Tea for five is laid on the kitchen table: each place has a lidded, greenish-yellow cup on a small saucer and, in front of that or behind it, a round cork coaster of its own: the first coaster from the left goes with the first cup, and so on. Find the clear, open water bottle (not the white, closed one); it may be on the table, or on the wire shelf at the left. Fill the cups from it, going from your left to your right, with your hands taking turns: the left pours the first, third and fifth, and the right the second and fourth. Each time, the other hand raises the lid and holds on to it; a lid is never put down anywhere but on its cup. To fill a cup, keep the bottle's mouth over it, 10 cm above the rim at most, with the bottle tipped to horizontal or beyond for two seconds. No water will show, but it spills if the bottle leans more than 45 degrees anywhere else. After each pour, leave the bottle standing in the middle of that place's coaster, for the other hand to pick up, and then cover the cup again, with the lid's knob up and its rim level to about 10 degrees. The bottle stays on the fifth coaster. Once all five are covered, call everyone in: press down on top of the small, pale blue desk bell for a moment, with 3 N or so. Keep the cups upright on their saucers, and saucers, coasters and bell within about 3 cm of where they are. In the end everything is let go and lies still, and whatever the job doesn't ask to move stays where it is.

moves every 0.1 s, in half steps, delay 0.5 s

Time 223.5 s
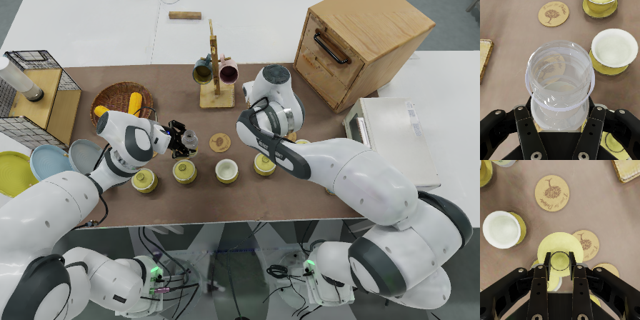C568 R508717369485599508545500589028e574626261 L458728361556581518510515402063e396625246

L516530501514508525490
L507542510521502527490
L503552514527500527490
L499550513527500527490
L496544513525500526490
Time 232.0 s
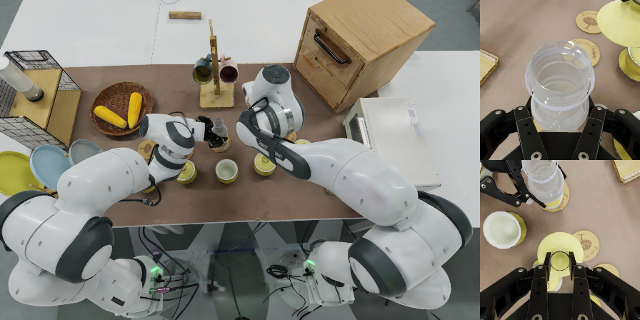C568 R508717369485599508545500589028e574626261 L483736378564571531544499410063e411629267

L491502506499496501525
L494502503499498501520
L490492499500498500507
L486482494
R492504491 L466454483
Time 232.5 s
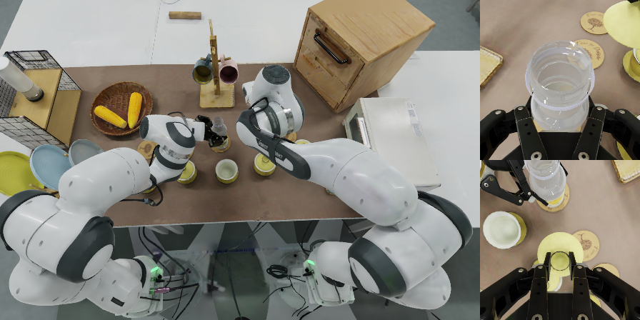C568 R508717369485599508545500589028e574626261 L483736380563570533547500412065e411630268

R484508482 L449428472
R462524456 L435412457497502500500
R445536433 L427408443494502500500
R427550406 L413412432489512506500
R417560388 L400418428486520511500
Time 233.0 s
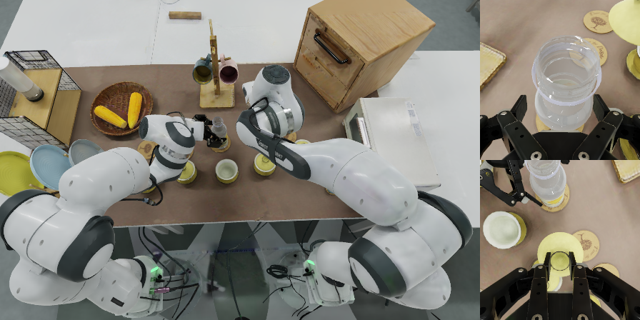C568 R508717369485599508545500589028e574626261 L481736381562571534548500412087e411629267

R418556389 L397426428483522514500
R424550398 L400436430484522516500
R446544429 L421454438486516514500
R465542456 L444470446486512511500
R484540482 L468488456487506507500
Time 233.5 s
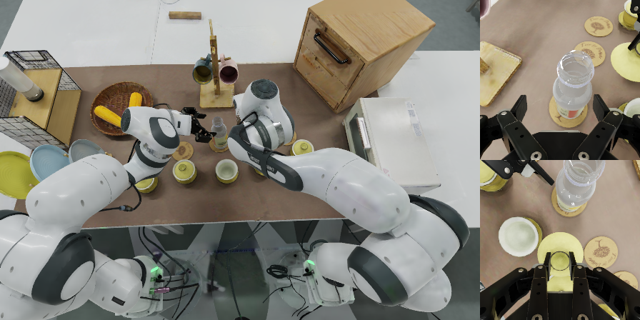C568 R498723358484599507544501590028e572626258 L471722379561572534545504411087e404627257

R494538497 L482498465489502506500
R494530503 L487502470490500504500
R491522506 L487504473490500504500
R491516506 L487504473490500504500
R491512506 L487504473492500503500
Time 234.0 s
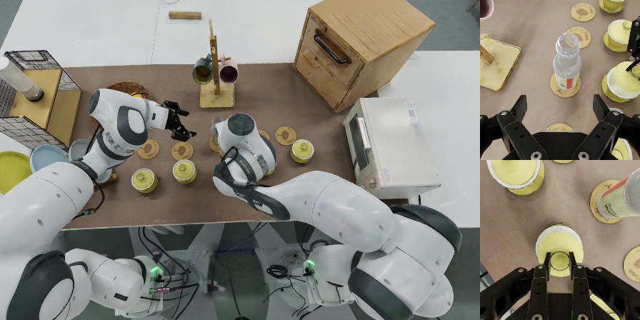C568 R486732342485599508545500589028e570626254 L457710373559577524533504406087e397625247

R491516506 L489500477493500501500
R491520506 L492498483
R490522504 L494500489
R490522504 L499500493
R490516504 L500502497
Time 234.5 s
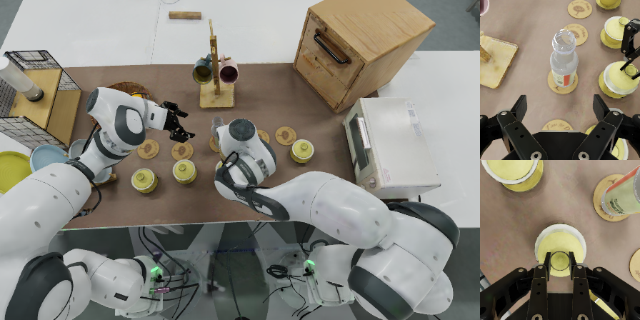C568 R486736341485598508546500589028e570626255 L456711372558579522532502405087e396625246

R490510504
R490508504
R490506504
R492506503
R492506503
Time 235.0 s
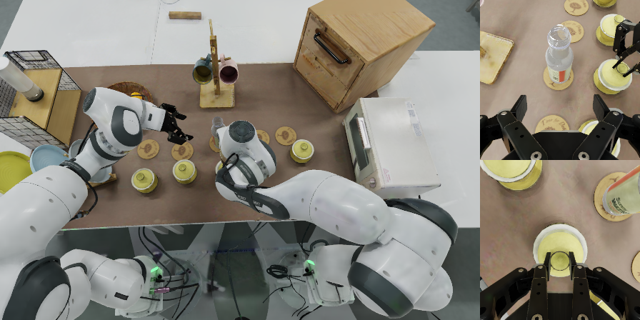C568 R487739341485598508546500589028e570626256 L455710369558579520532500405087e396625244

R493504501
R493504501
R497504500
hold
hold
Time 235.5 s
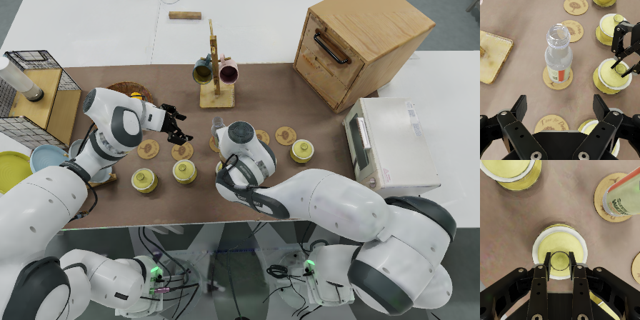C568 R486739341485598509546499589028e570626258 L455710369558579519532500405087e396625244

R503502497
R503502497
R503500497499500501540
R503498497499500501540
R503498497499500501540
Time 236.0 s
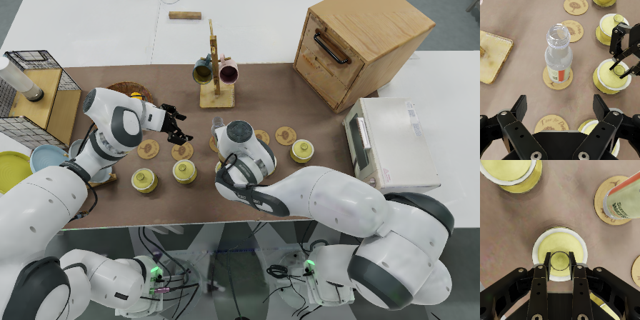C568 R485739342485598509545499589028e570626259 L455710369558579519532500405087e396625244

R503496497499500501540
R503480500500500500537
R503464500500500500524
R504450510503498503511
R508438517506496506500
R515426541510488516500
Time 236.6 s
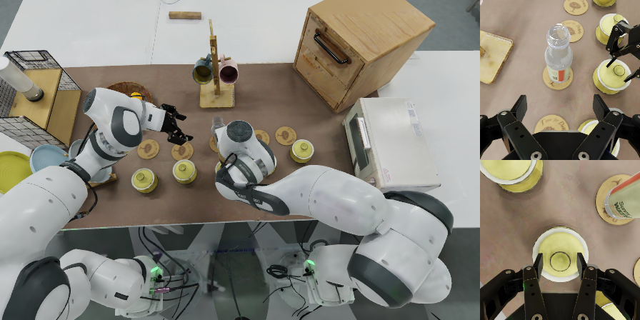C568 R485740342485599507545500589058e570626260 L455710369558579519532500405087e396625244

R520420557514482523500
R522418574517478531500
R520420582520474537500
R517428588521472541500
R512434589520470542500
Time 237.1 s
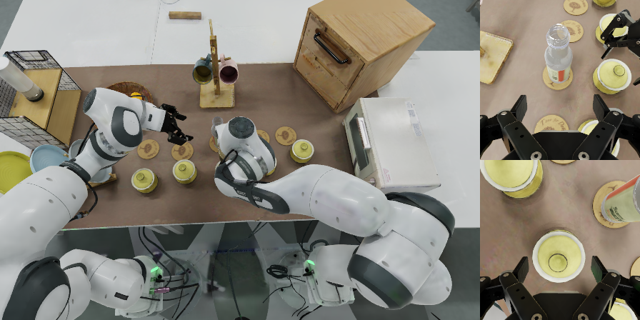C568 R484737344481598508545501589088e570626259 L455710369558579519532500405087e396625244

R508442591518470544500
R503450591517468545500
R497460585513468544500
R493468578511468542500
R486474562508474534500
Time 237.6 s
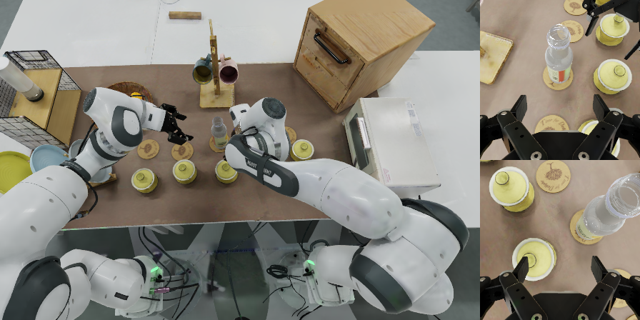C568 R489725358460591510532503595088e573625257 L455710369558579519532500405087e396625244

R481480547506480525500
R480480528506488517500
R482476516503492511500
R486474506503494508500
R489472503504494507500
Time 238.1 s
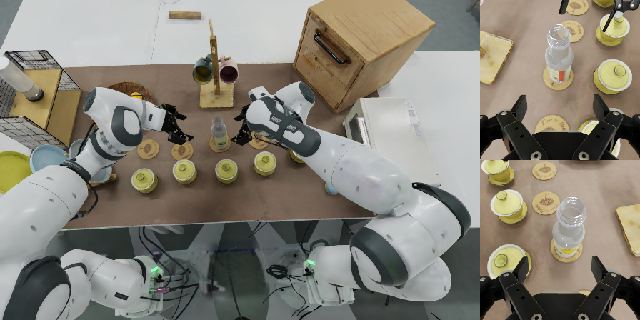C568 R492720373437577509515501599088e575626266 L455711369558579519532500405087e396625244

R492472500504496507500
R493474501503496506500
R496478501
R500486500
R501492499
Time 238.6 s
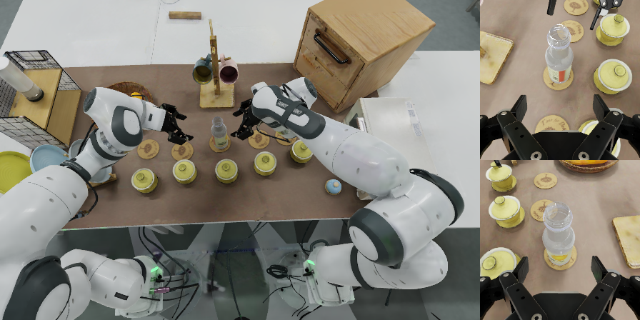C568 R491721378432573506510502599088e577628273 L455711369558579519532500405087e396625244

R501496496
R501498496
R501498496
R501500496
R501502496
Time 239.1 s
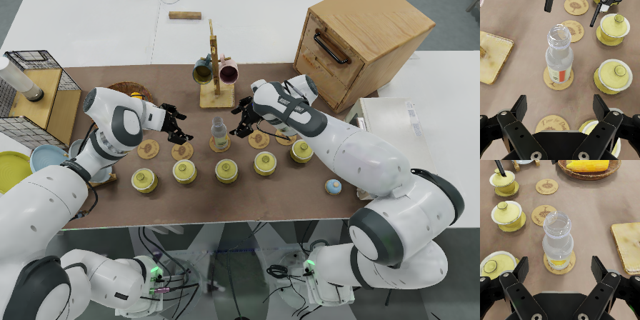C568 R489718378429571505508501600088e577628273 L455710369558579520532500405087e396625244

R501502496
R503504497
R503504497
R503504497
R503504497
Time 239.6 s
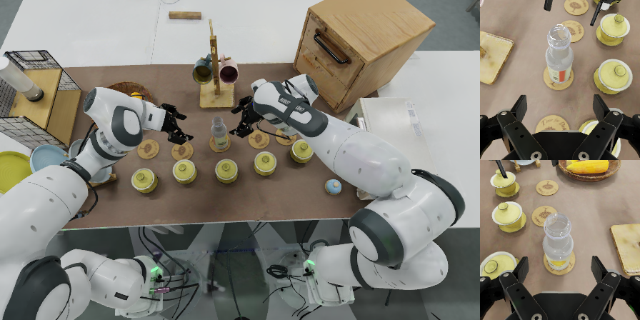C568 R489717378429570505508500600088e577627273 L455710369558579520532500405087e396625244

hold
hold
hold
hold
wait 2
R494508500
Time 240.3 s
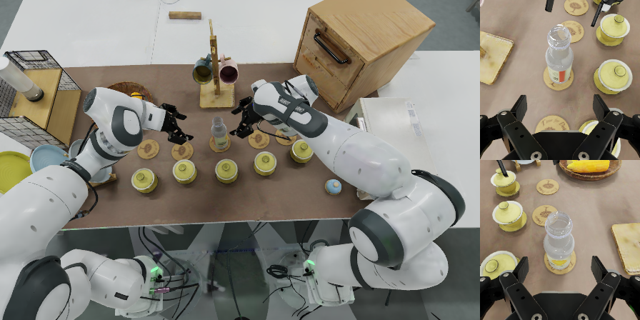C568 R490718378429571505508501600088e577627273 L455710369558579520532500405087e396625244

R489518500
R469544503
R452566508
R438582514
R431588518
R436578521
R442562527
R450544530504498504500
R455534531506500506500
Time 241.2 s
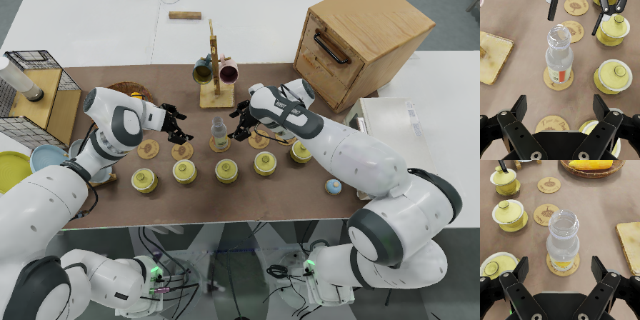C568 R487722376430571505508502600088e576628274 L455710369558579520532500405087e396625244

R465522530507500504500
R473512527506500503500
R477506525506498503500
R482502524506498503500
R483504523506498503500
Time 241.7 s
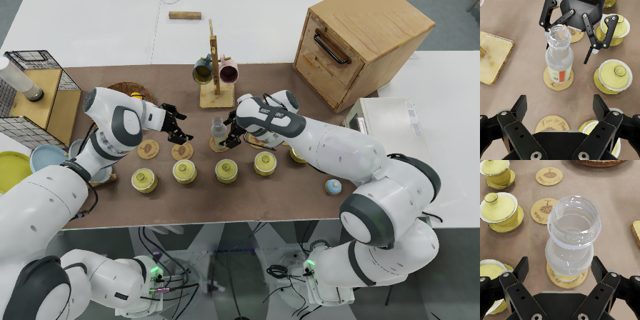C568 R479735375431572504508503600088e574631283 L455710369558579520532500405087e396625244

R483504523
R484506518503500503460
R489504514501500501460
R494504508501500501460
R499500504500500500460
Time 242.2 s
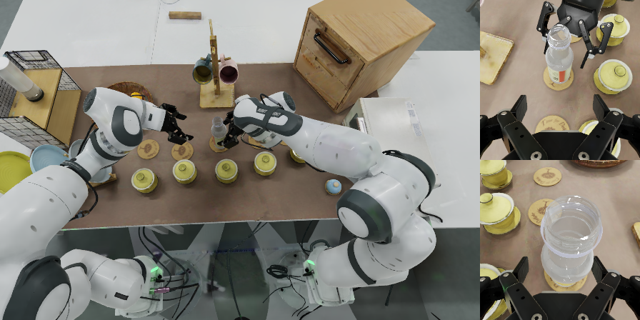C568 R477736376430572505509502600088e573633286 L455710369558579520532500405087e396625244

R503500500500500500460
R504500499500500500460
R506488497501500499460
R506476497
R514458494
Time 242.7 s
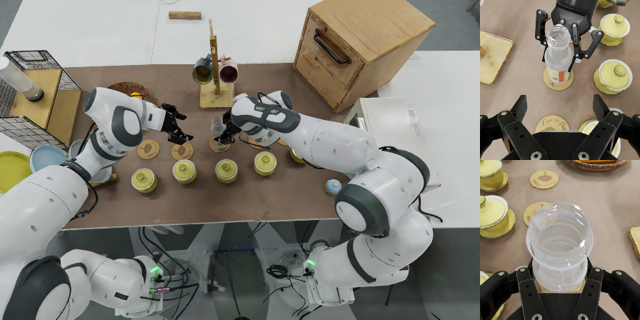C568 R474737379429571506508500600062e573634288 L455711369558579520532500405087e396625244

R524440490
R559422478499498499490
R591410461496496499490
R627408444494496497490 L513502496499500501478
R653410430494496494490 L527506493500502503478
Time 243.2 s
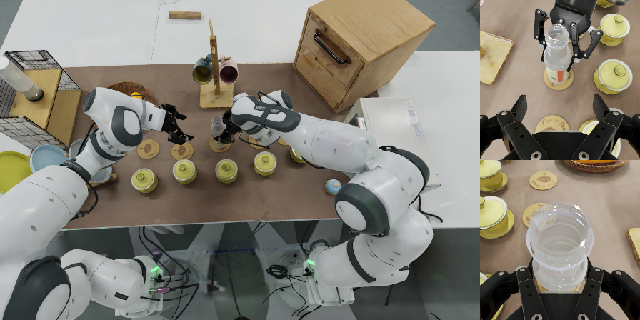C568 R474736380429570506508500600062e573634288 L455711369558579520532500405087e396625244

R666418414497496494490 L562516486499506504478
R669426403497496494490 L593526478497510506494
R667440393499496496490 L629536471494512508500
R666450386497496497490 L651544468494514511500
R662466379 L664546469493512513500
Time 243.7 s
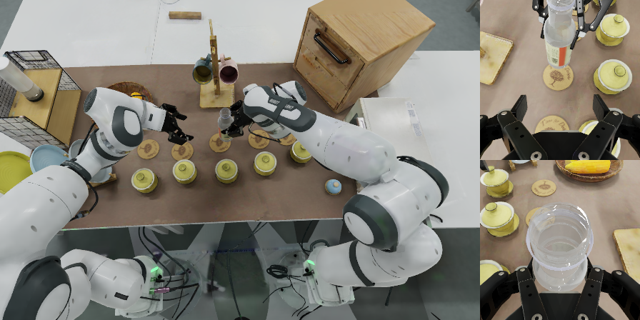C568 R485724380428569506507499600062e576630279 L456711369558579519532500405079e396625245

R659480373497496497490 L668546471493512513500
R653498368 L667546472494508511500
R647510365 L666546474494506511500
R632516375 L663546474496502510500
R616518384499496501490 L661544475496500510500
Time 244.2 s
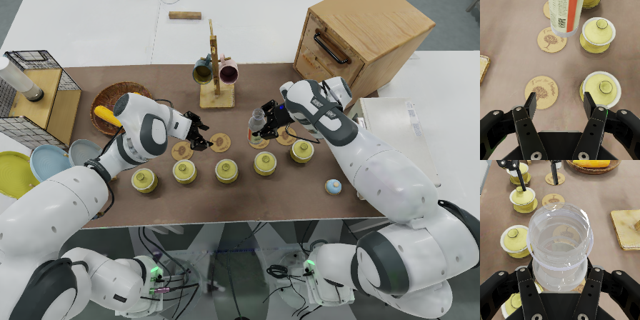C568 R514712370429570504505499600062e578625256 L476716362556582514522501403066e400626248

R584512405 L641542481496498507500
R557506424 L620540488497496506500
R527498445 L581544502
R510492456 L548548511
R502490465 L523548517
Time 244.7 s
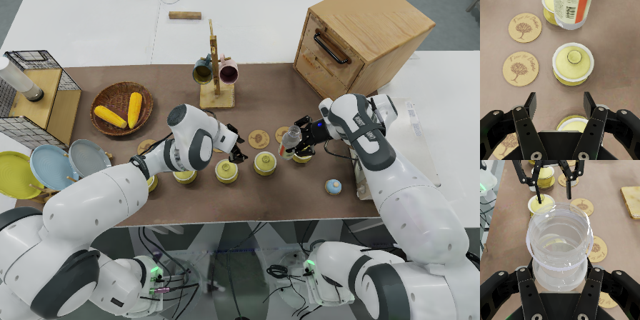C568 R543714353430572503504499600062e579625239 L507725352552585509515501401066e410627257

R500490466 L511546517
R499490467 L508528514
R499490467 L510512510
R501490473 L510502510
R501492482 L508496509
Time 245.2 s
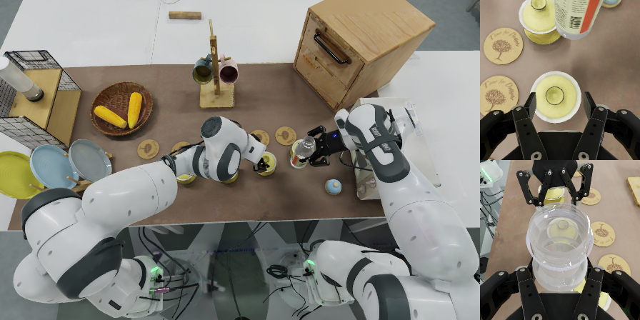C568 R552717346430572503503499600062e578626233 L525734347550586508515501401066e418631265

R500496489 L508496509
R499498496 L508496509
L508498509
R499502504 L506500506
R499502504 L503502503
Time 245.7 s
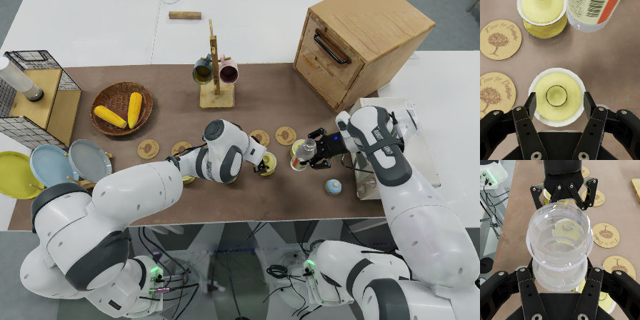C568 R552716343430571502502500600062e578627231 L525739348549587508516501401066e421632268

R499502504
R499502504
R499502504
R499502504 L497498497
R500502506 L497498497
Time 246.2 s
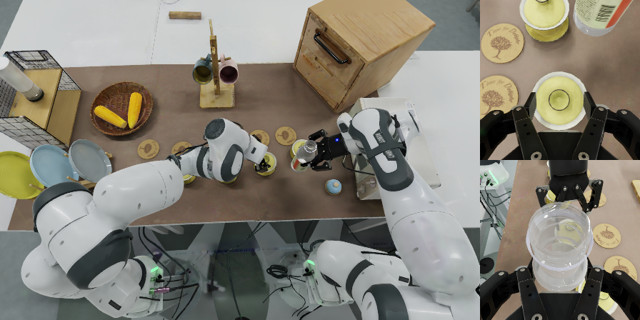C568 R552715342429571502502499600062e578628229 L526738349550586509516501401066e421632268

R500500506 L497498497
R500500506 L497498497
R500498506 L497498497
R500498506 L497498497
R500496506
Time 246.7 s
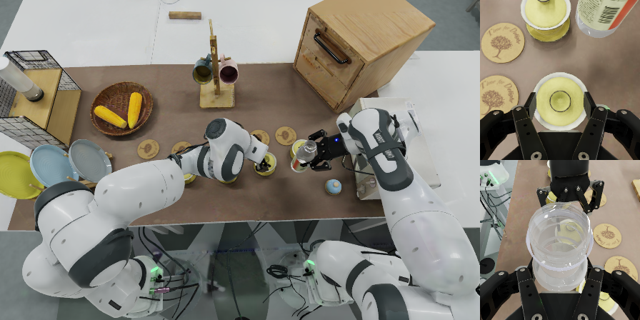C568 R552715341429571502502500600062e578628229 L527738349549587509517500401066e421633269

R501498504
R501498504
hold
hold
hold
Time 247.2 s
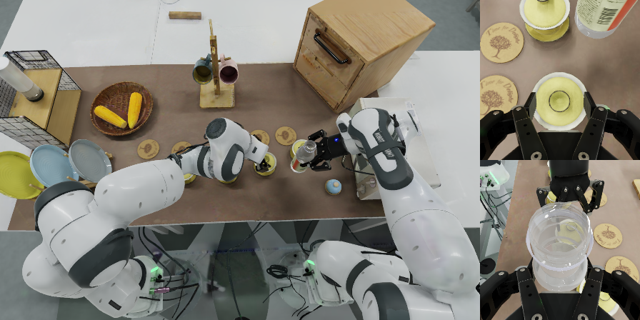C568 R552715342429571501502500600062e578627230 L527739349549587508516500401066e421633269

hold
L497498500500502500460
L497500500500502500460
L497500500500500500460
L499502501500500500460
L500502500500502500465
L500502500500502500472
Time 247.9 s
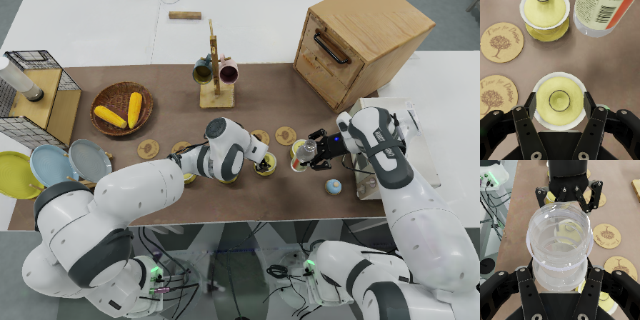C568 R552715342429571501502500600062e578627230 L526738349549587508516500401065e421633269

L500502500500502500472
L500502500500502500472
L500490500
L500478500
L497466497
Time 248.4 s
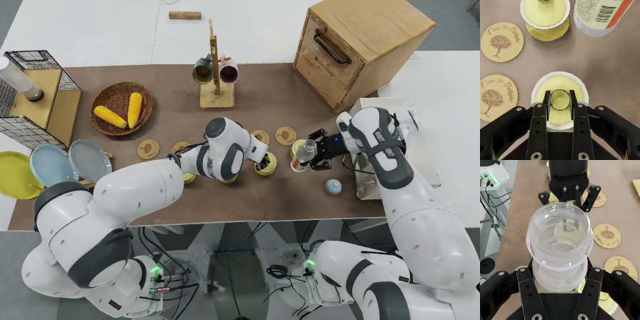C568 R552715342429571501502500600062e578627230 L526738349549587508516500401028e421632269

L494460494
L472462472
L452468452501500499490
L421474415
L399474384
R494506497497500494490 L390476372
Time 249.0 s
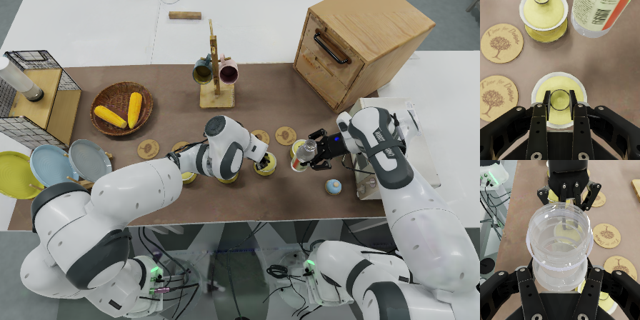C568 R552715342429571501502500600062e578627230 L526736349549587507515499401028e420632267

R487512496494498489490 L391476371
R470526493487496473490 L411480397504496499490
R455538491480494460490 L431486422
R439550493475492449490 L458492452
R434556496470492442490 L479496473
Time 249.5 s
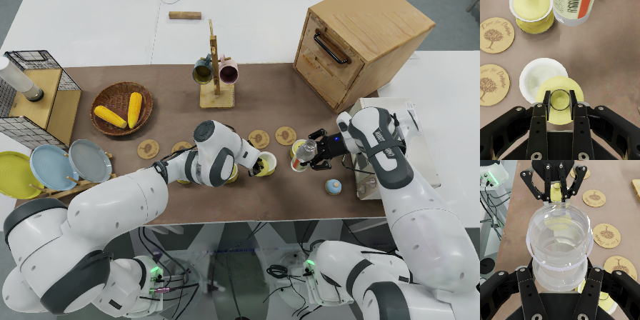C568 R552715342430571501502500600062e578627230 L517731339549587506514499401028e413628257

R448562501472494446490 L493498484
R465566507475496452490 L501498490
R486572508475498455490 L504498493
R499576510473500456490 L504498493
R504570507475502457490 L503498494
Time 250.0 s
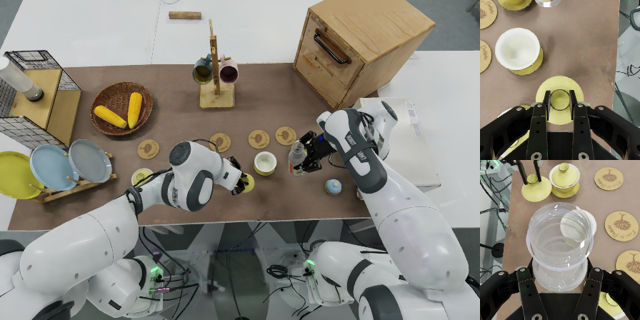C568 R546721340447584492501511599062e576627232 L504728324548587507515500401028e401626240

R508562506475502460490 L501498496
R514542503475502460490
R517524500475502460490
R521502493472502455490 L500498506
R524486487469502452490 L500500506
